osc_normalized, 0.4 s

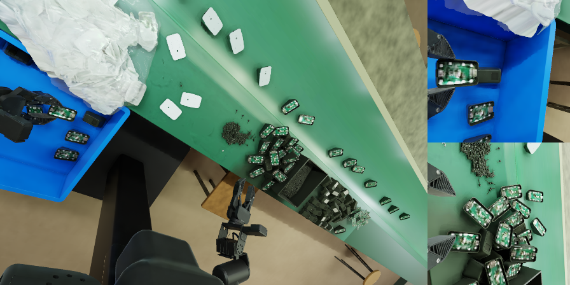R 218 -299 82, 78 -10 -62, -13 -99 1, 57. L 80 395 -31, 6 -56 -82, -99 -12 1, 42. Camera 350 312 714, -9 -50 -86, 60 -72 35

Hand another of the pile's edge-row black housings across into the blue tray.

[-0.017, -0.115, -0.075, -0.007, -0.013, -0.140, -0.04, 0.000, 0.003, -0.167, 0.000, 0.000, 0.000, 1.00]
